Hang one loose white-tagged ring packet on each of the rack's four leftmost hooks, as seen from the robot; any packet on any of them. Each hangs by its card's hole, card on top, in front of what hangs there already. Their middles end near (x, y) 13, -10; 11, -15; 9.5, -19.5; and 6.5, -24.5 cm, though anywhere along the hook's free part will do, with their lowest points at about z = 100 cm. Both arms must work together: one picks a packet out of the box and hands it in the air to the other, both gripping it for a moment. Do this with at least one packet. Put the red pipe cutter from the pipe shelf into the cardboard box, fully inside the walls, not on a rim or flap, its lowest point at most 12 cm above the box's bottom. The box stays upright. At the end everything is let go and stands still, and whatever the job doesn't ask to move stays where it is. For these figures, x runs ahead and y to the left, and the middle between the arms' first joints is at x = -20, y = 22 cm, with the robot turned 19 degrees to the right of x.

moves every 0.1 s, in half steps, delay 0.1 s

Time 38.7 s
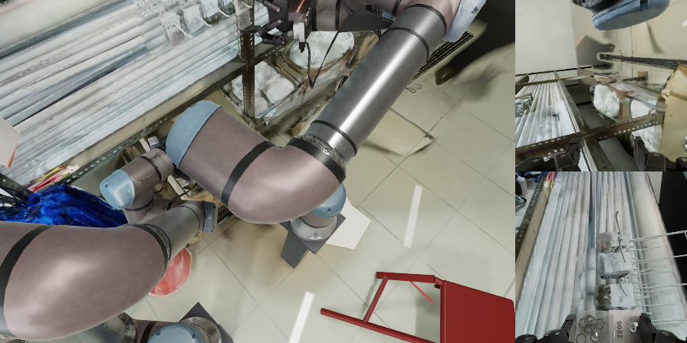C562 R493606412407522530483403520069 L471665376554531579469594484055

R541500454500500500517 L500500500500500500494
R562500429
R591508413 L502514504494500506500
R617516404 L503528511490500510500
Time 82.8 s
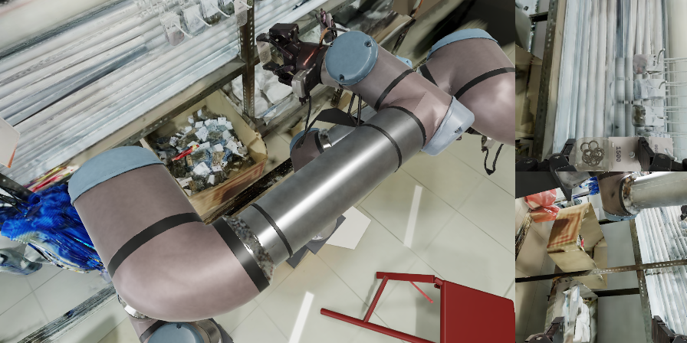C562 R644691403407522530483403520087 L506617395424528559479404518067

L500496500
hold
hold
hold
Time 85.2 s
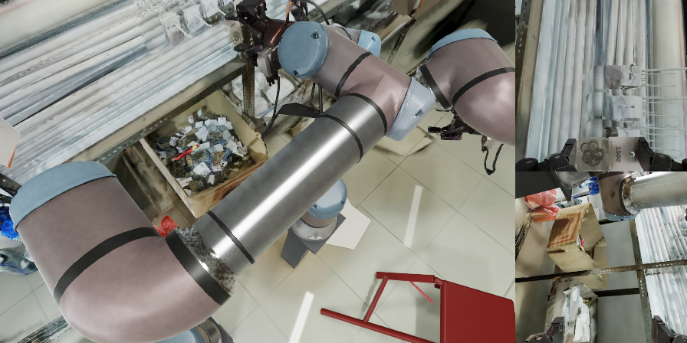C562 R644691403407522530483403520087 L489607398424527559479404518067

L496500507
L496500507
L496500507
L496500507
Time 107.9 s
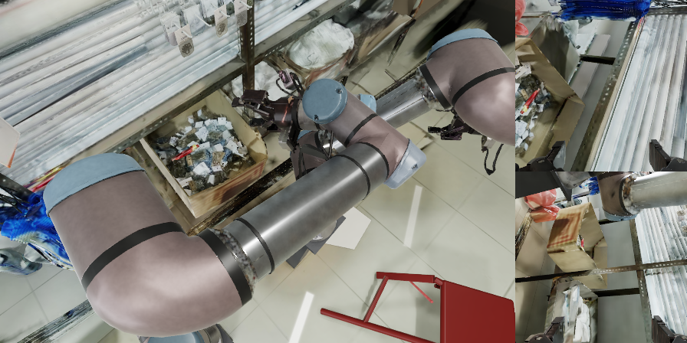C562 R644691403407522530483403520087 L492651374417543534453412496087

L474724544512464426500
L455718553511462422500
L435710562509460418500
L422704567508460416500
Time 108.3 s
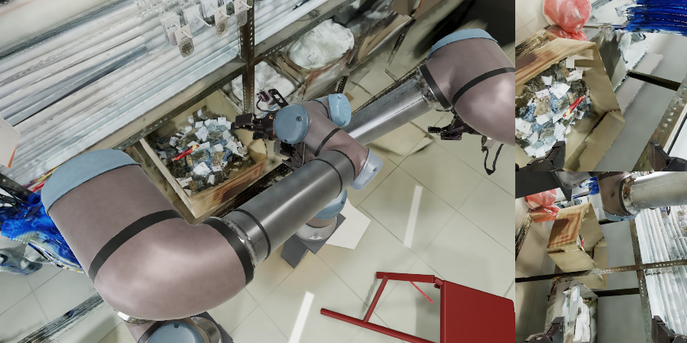C562 R644691403407522530483403520087 L490679379428565526430430482087

L414700570507460415500
L408698573507460415500
L408698573507460415500
L408696573505460416500
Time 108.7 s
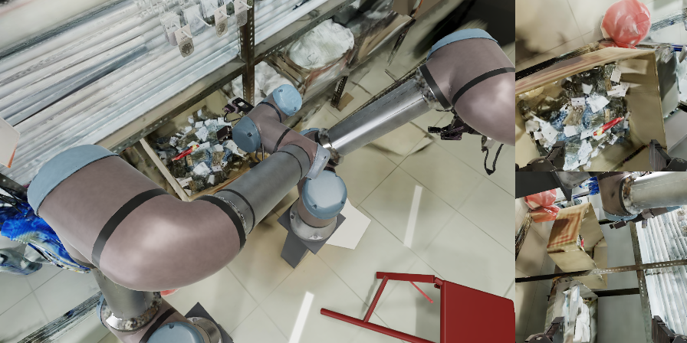C562 R644691403407522530483403520087 L480704387452586517415459467087

L418702568504462424500
L431706564501464429500
L452712553497470445500
L468718545493474458500
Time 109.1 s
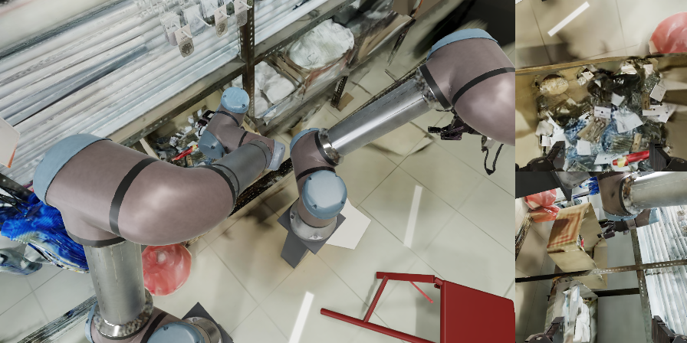C562 R644691403407522530483403520087 L470728396480597512413488452087

L488722536488480469500
L499726527485486478500
L500720508475496479500
L498712493470506479500
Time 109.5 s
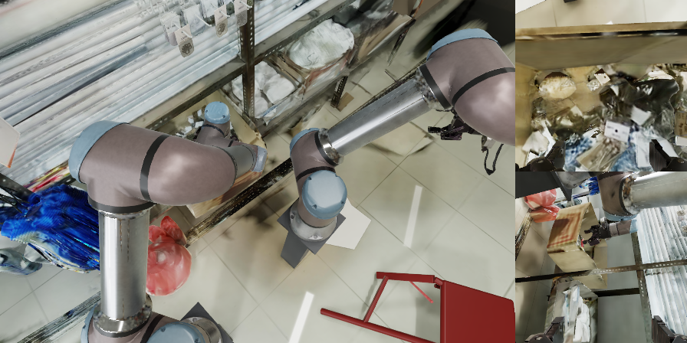C562 R644691403407522530483403520087 L468755400494600507417498445087

L495686482468512478500
L491660475467518477500
L492622476471516481500
L492590479478514485500
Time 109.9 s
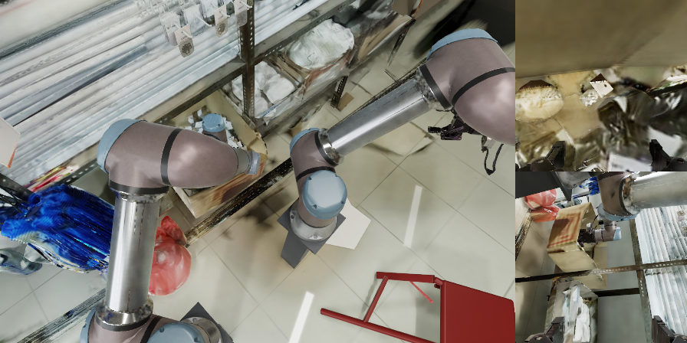C562 R644691403407522530483403520087 L468778399502600494414499448087

L495556487486508489500
L497532492491506495500
L498516496
L499508499
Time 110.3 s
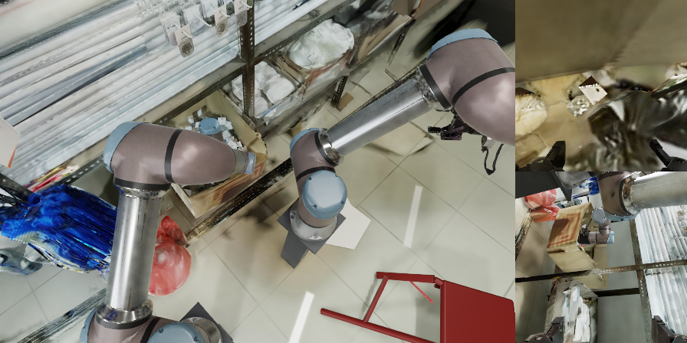C562 R644691403407522530483403520087 L467786397507599486412499452087

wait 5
L500502500
L499504499
L499504499
L499506499
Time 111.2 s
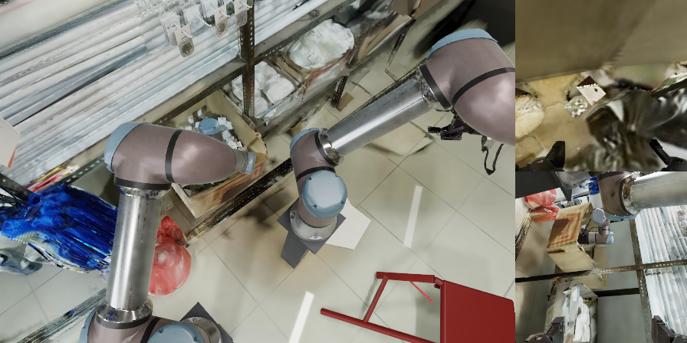C562 R644691403407522530483403520087 L467787397507599485412499453087

L500506500
L500506500
L500506500
L500506500
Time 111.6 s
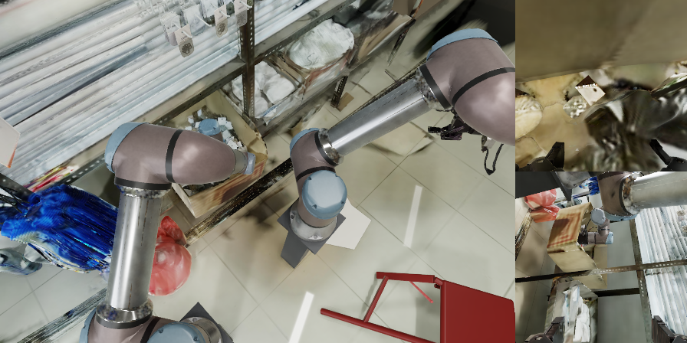C562 R644691403407522530483403520087 L467788397507599485412499453087

L500504500
hold
hold
hold
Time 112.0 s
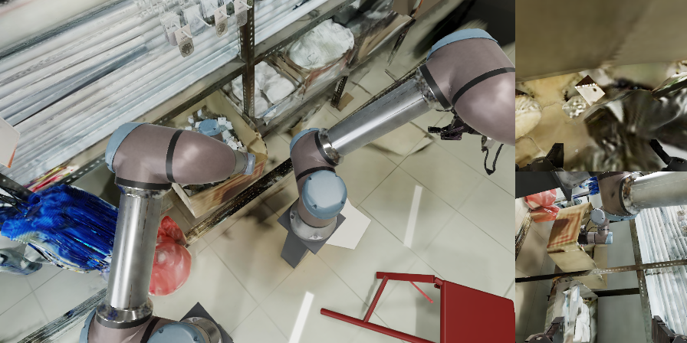C562 R644691403407522530483403520087 L466788397507599485412499453087

hold
L500500500500500500460
L500500500500500500460
L500500500500500500460
hold
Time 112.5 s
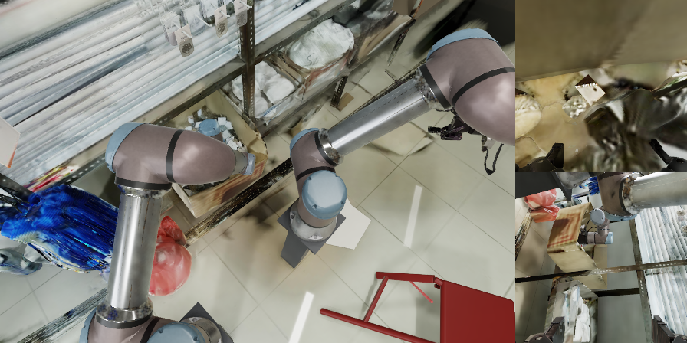C562 R644691403407522530483403520087 L467788397507599486412500453082

L497502497500500500460
L500498494499500501460
L501500493497500503460
L503500489497498503460
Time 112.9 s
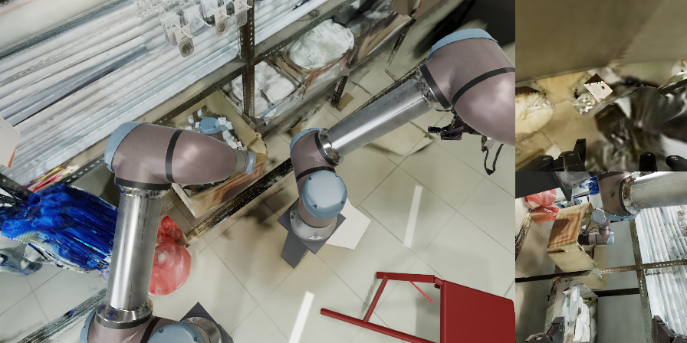C562 R644691403407522530483403520087 L468786399508599487412502453044

L505494491497498503460
L505496491497500503463
L501492487496500502473
L497490483496500502486
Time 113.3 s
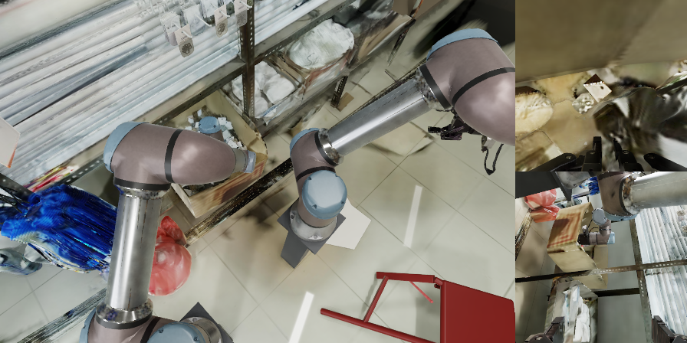C562 R644691403407522530483403520087 L468785398508599487412501453009

L500500500500500500500
hold
L502502504
L502502504
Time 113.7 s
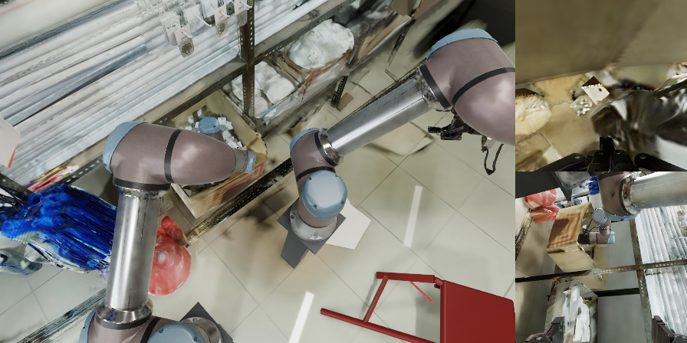C562 R644691403407522530483403520087 L468785398508599487412501453000

L500502503500500500514
hold
hold
hold
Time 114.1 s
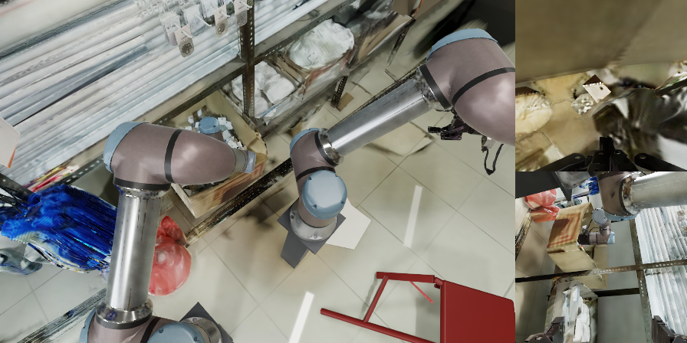C562 R644691403407522530483403520087 L468785398508599487412501453004

L501500499500500500496
L501500499500500500490
L501500499500500500490
L499490499500500500486
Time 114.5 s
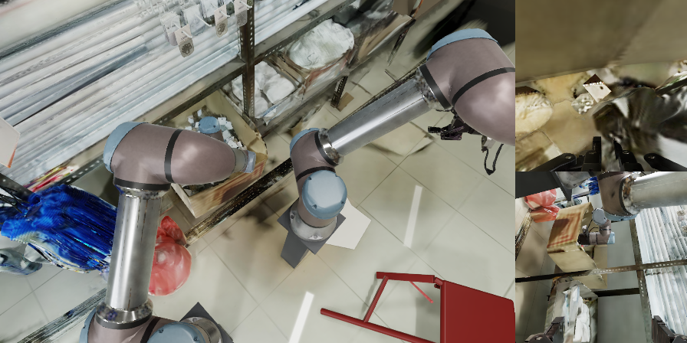C562 R644691403407522530483403520087 L468785398508599487412501453011

L496482496501498501492
L479478491506490506500
L461478485513482510500
L443482479519472515500
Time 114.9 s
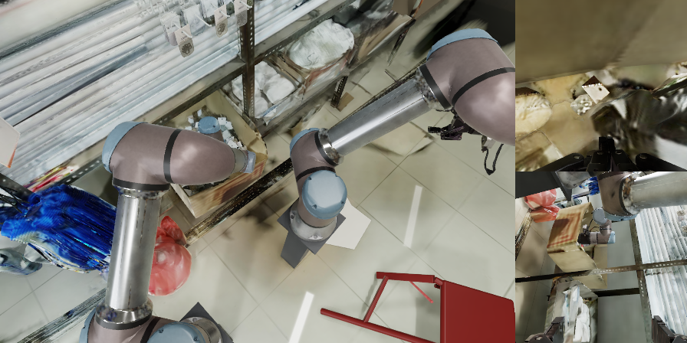C562 R644691403407522530483403520087 L467784398507599488412501452001

L427488472522466518500
L422492469523462519500
L420496468525462521500
L436502475520470517500
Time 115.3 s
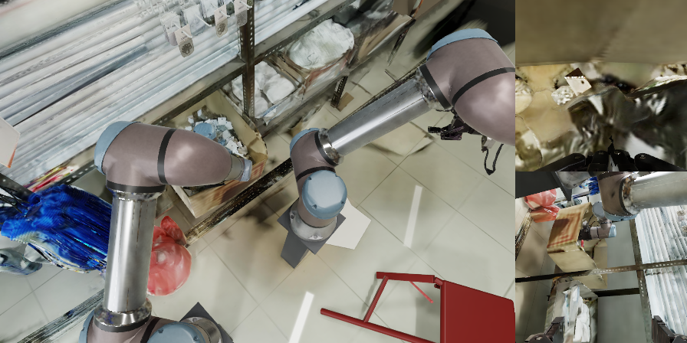C562 R644691403407522530483403520087 L459783395502600496419499441000

L453510483516478512500
L471508489510486507500
L483506495506492503500
L490506496
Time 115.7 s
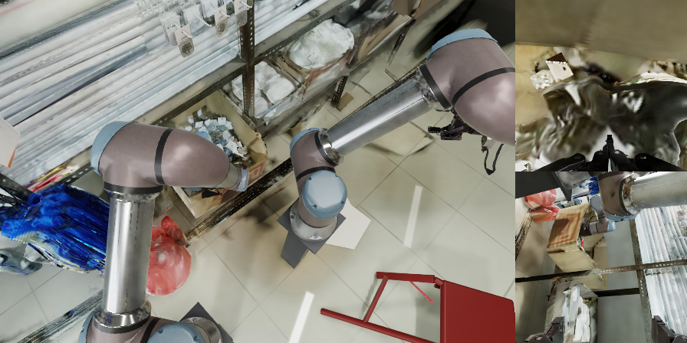C562 R644691403407522530483403520087 L453784392496600504426499433000

L494504497
hold
hold
hold
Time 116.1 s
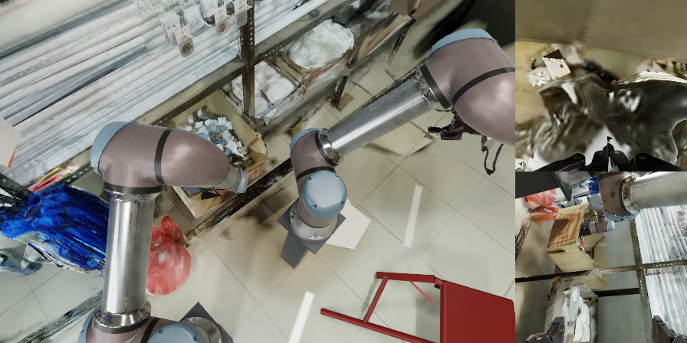C562 R644691403407522530483403520087 L452784392496600504427500432000

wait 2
L500502500
L500504500
L500506500
L500506500
L501506501
L501506501
L501506501
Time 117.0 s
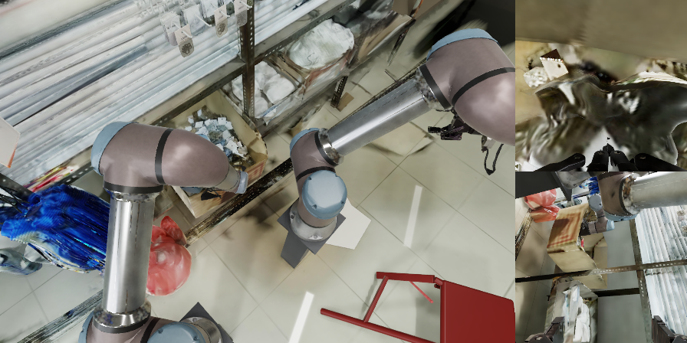C562 R644691403407522530483403520087 L452785392496600504427500432000

L502504504
L502504504
L502504504
L502504504
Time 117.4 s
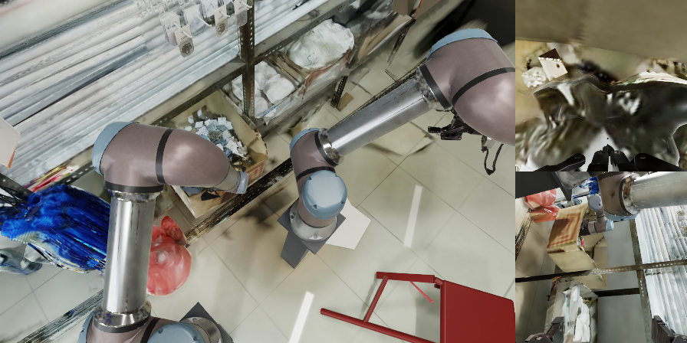C562 R644691403407522530483403520087 L452786392496600504427500432000

L501504501
hold
hold
hold
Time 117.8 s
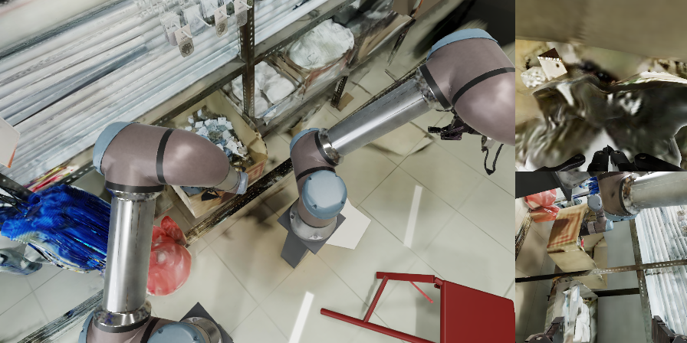C562 R644691403407522530483403520087 L452787392496600504427500432000

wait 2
L501500501
L504502504
L507504507
L512504511
L516504512
L522506515
L526506519499500499500
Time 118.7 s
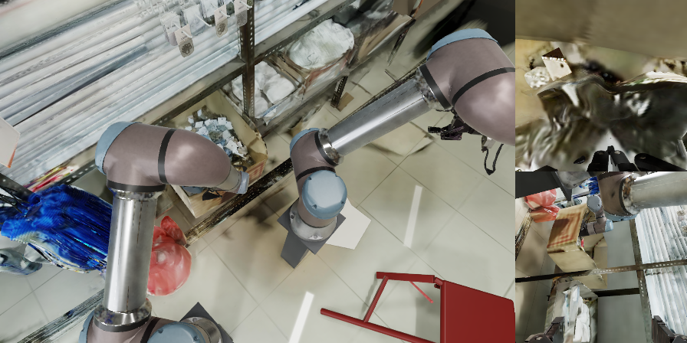C562 R644691403407522530483403520087 L453787393496600504427500432000

L532506522
L500500500500500500500
hold
L496498499
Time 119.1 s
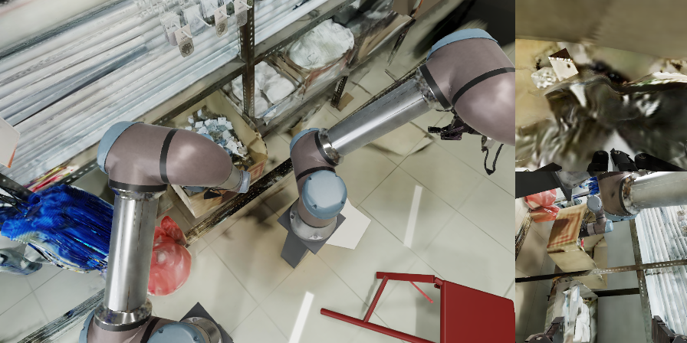C562 R644691403407522530483403520087 L454787394496600504427500432000

L496496499
L499496501
L499496501
L497494500
L499494499499502499500
L499492499
L497492497
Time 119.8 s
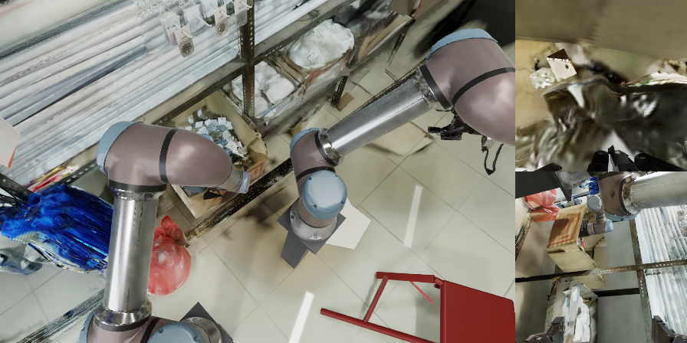C562 R644691403407522530483403520087 L454787393496600504427500432000

L500494500
L501494501
L503496503
L504496504
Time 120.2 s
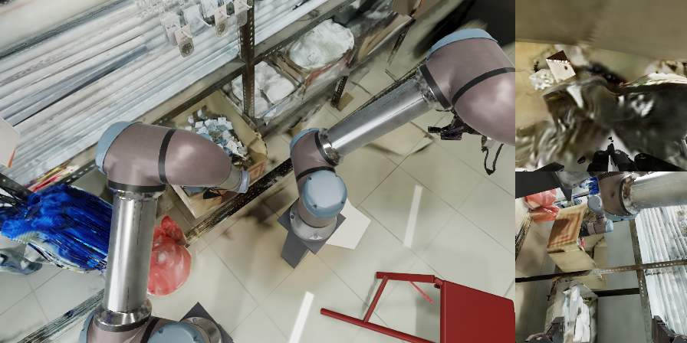C562 R644691403407522530483403520087 L454787393496600504426500432000

L506496506499502499500
L507496507
L507496507
L507498507
L507498507
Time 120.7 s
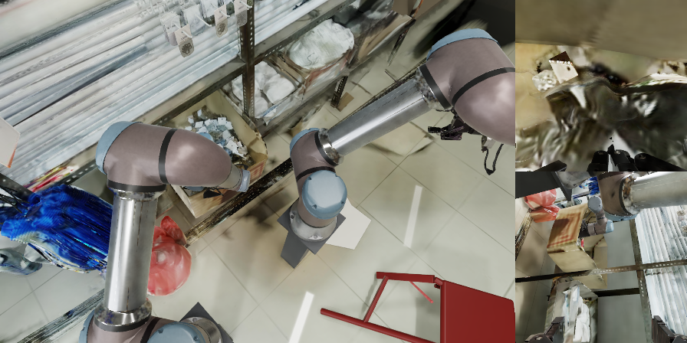C562 R644691403407522530483403520087 L455786393497600503426500433000

L507498507
L507500504
L507500504
L507500504
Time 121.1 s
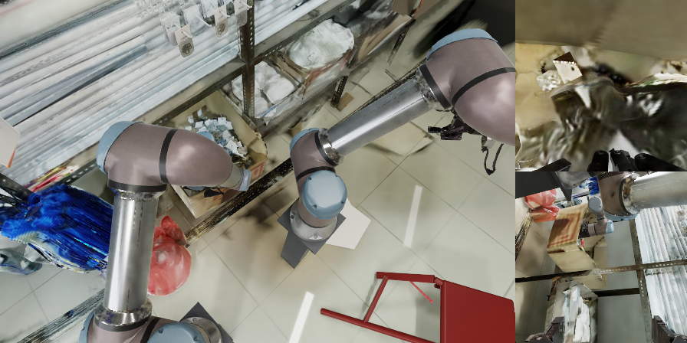C562 R644691403407522530483403520087 L456786394497600503426500433000

L507500504
L506500506
L506500506
L506500506499500499500
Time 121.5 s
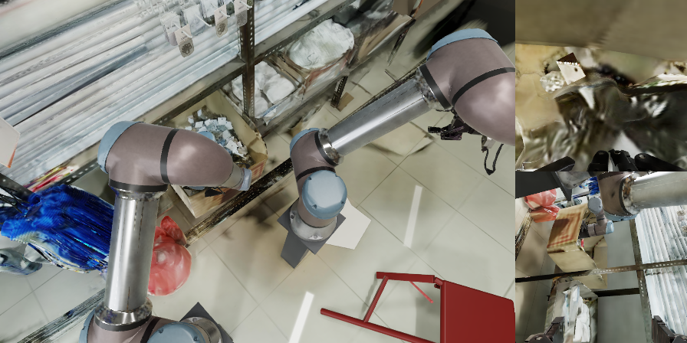C562 R644691403407522530483403520087 L456786395497600503426500433000

L506500506
L507500504
L507500504
L507500504
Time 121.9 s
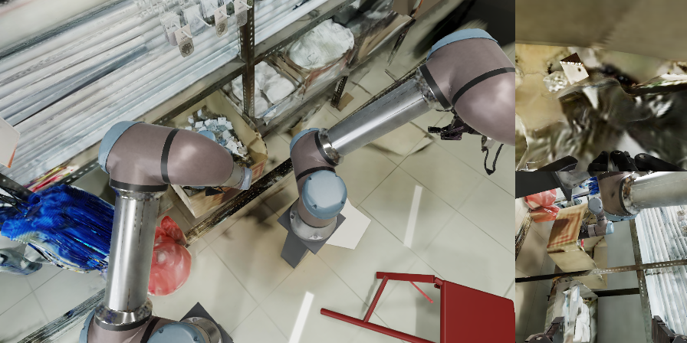C562 R644691403407522530483403520087 L457786395497600503426500433000

L507500504
L507500504
L506498506
L506498506
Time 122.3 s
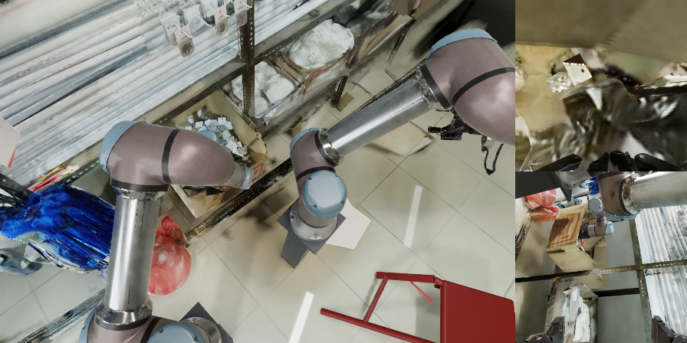C562 R644691403407522530483403520087 L458786396497600502426500433000

L506498506
L507500504499500499500
L507500504
L507500504
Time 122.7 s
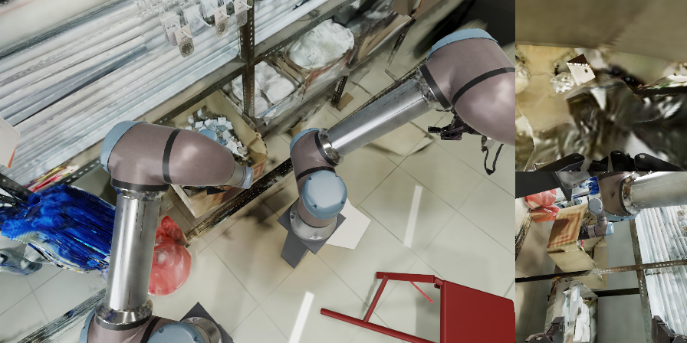C562 R644691403407522530483403520087 L459786396497600502426500433000

L507500504
L507500504
L506500506
L506500506
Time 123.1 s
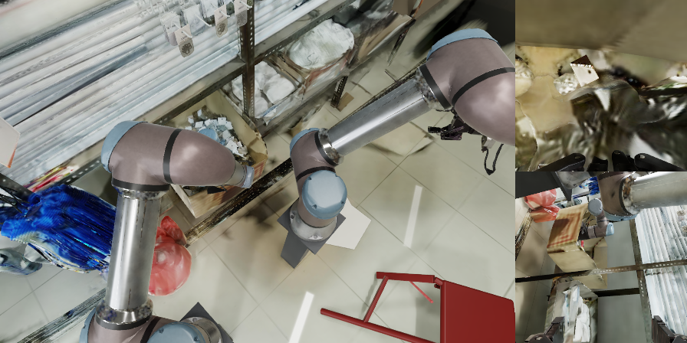C562 R644691403407522530483403520087 L459786397498600502426500433000

L506500506
L507500504
L507500504499500499500
L507500504
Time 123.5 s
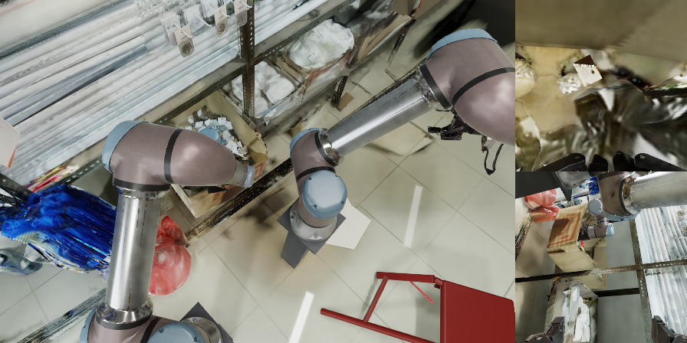C562 R644691403407522530483403520087 L460786397498600502426500433000

L507500504
L507500504
L506500506
L506498506
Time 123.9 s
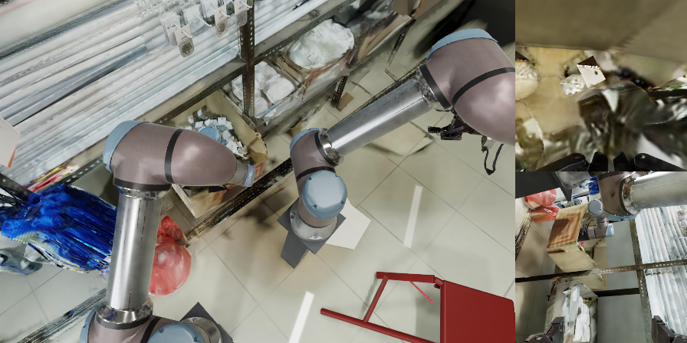C562 R644691403407522530483403520087 L461786398498600501426500433000

L506498506
L506498506
L507500504
L507500504
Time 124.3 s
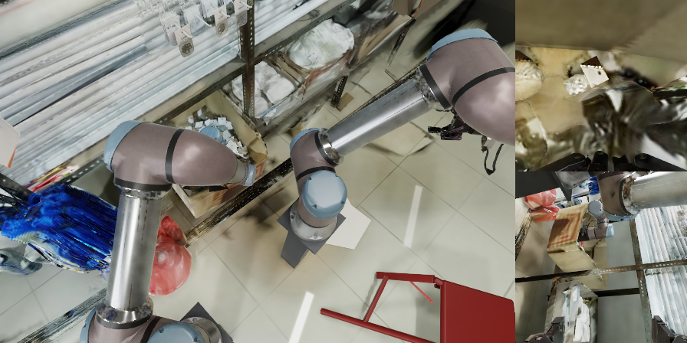C562 R644691403407522530483403520087 L462786398498600501426500433000

L507500504
L506500506
L506500506
L506500506499500499500
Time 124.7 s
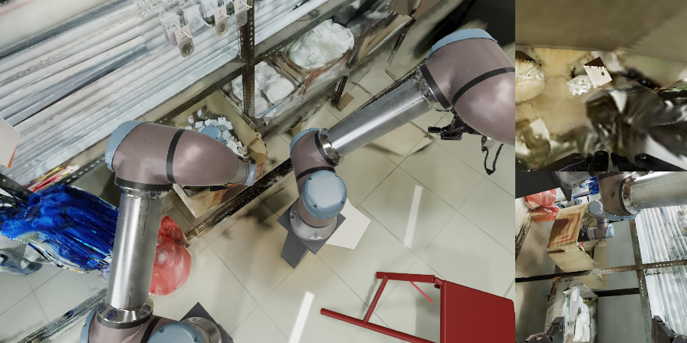C562 R644691403407522530483403520087 L462786399498600501426500433000

L506500506
L507500504
L507500504
L507500504
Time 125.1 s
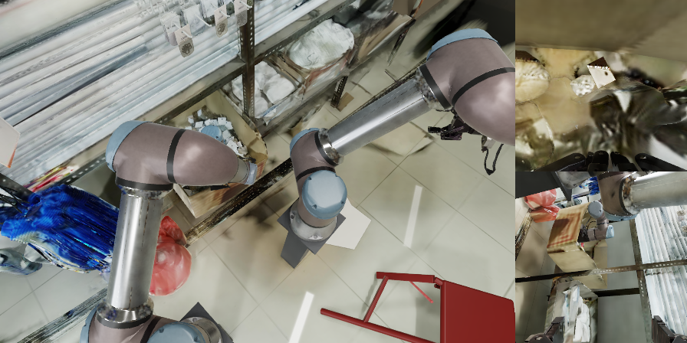C562 R644691403407522530483403520087 L463786399499600501426500433000

L507500504
L507500504
L506500506
L506500506
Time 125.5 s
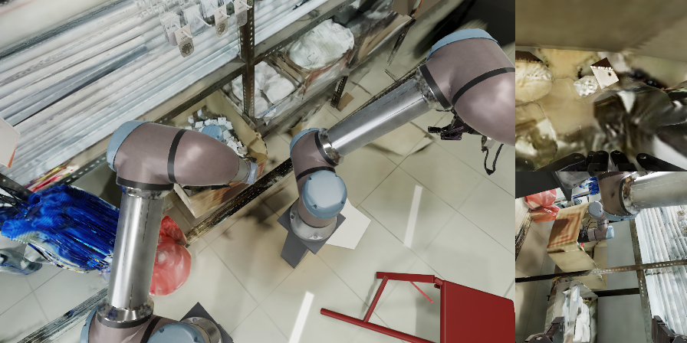C562 R644691403407522530483403520087 L464786400499600501426500433000

L506500506
L507500504
L507500504
L507500504
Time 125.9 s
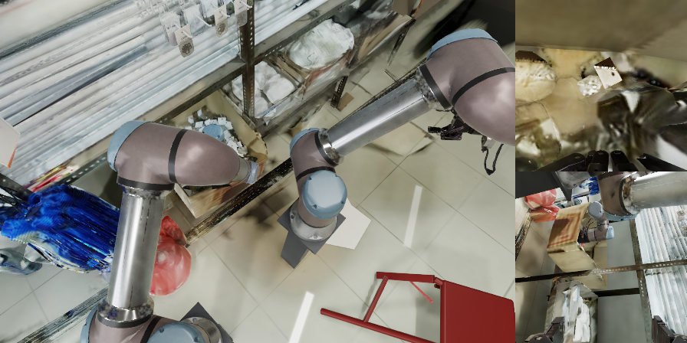C562 R644691403407522530483403520087 L465786401499600501426500433000

L507500504
L507500504
L507500504
L507500504
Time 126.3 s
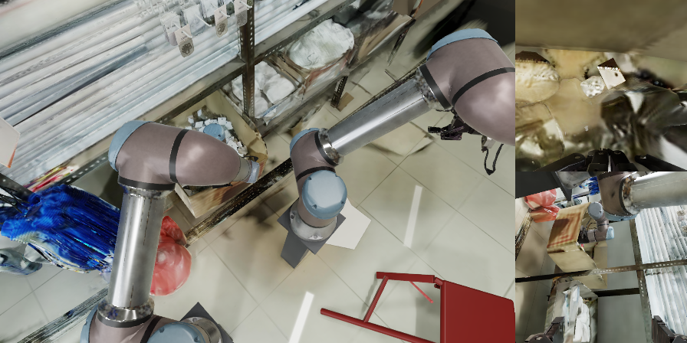C562 R644691403407522530483403520087 L465786401499600501426500433000

L507500504
L507500504
L506502506499500499500
L506502506
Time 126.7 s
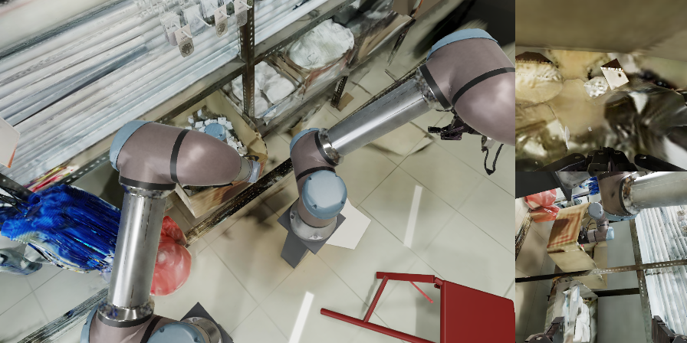C562 R644691403407522530483403520087 L466786402499600501426500433000

L506502506
L507500504
L507500504
L507500504
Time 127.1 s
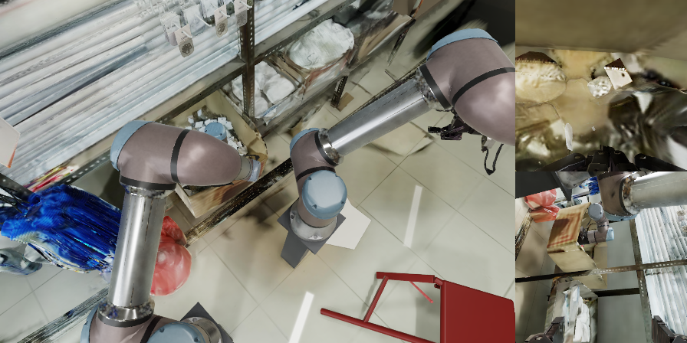C562 R644691403407522530483403520087 L467786402499600500426500433000

L507500504
L507500504
L507500504
L507502504
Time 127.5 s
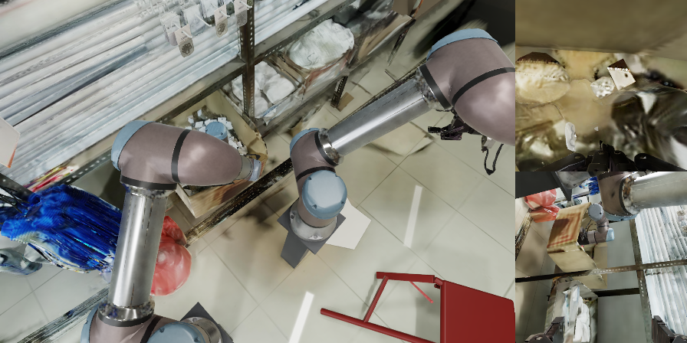C562 R644691403407522530483403520087 L468786403499600500426500433000

L507502504
L507502504
L507500504
L507500504
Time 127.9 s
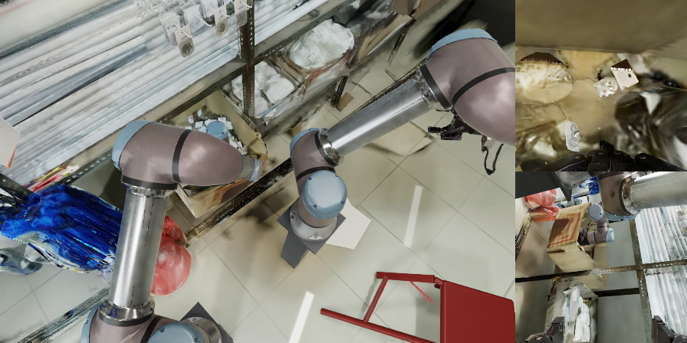C562 R644691403407522530483403520087 L468786403499600500426500433000

L500500500
L500500500
hold
hold
L499492499500500500540
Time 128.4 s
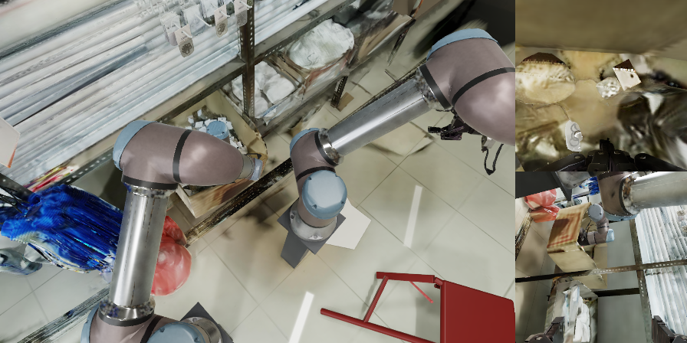C562 R644691403407522530483403520087 L469786404499600500426500433000

L499482499500500500540
L501478499496500496540
L506476497493498493540
L510482496487498488540
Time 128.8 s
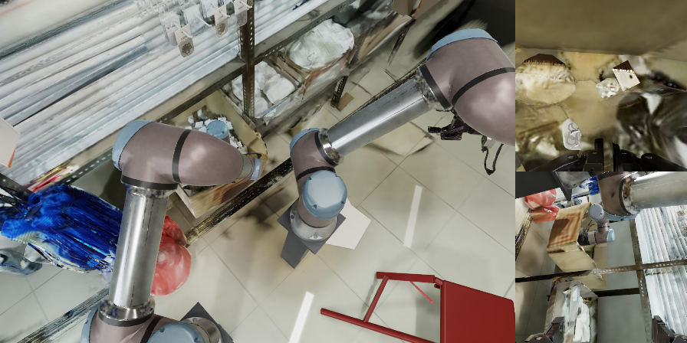C562 R644691403407522530483403520087 L469785403500600500426500433018

L514490494481496482540
L517496494477496478540
L518500493474496475540
L518506490473496474537
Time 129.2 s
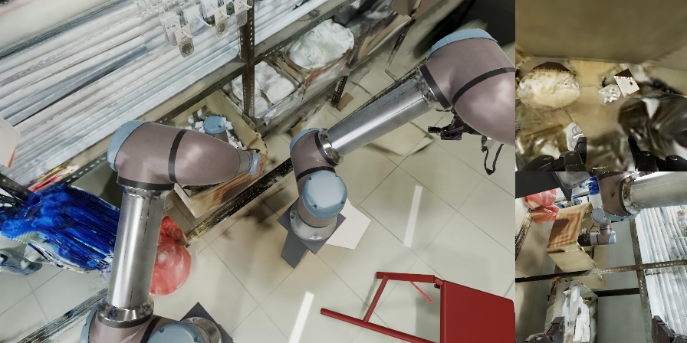C562 R644691403407522530483403520087 L471784403506600493427500432052

L520506488473496474524
L517506491477496478510
L514504491480496481500
L508502494487498488500
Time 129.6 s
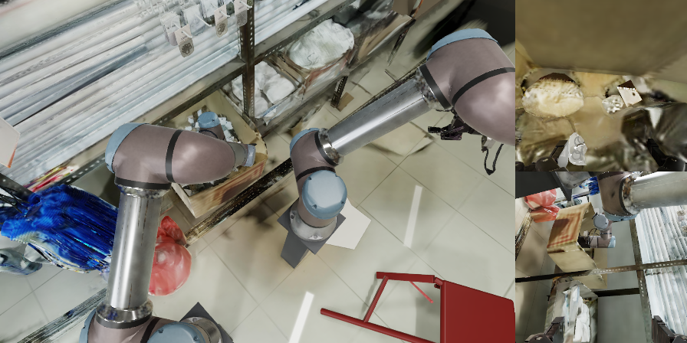C562 R644691403407522530483403520087 L473785401517597482428500431082

L506500497491498492500
L501500499496500496500
hold
hold
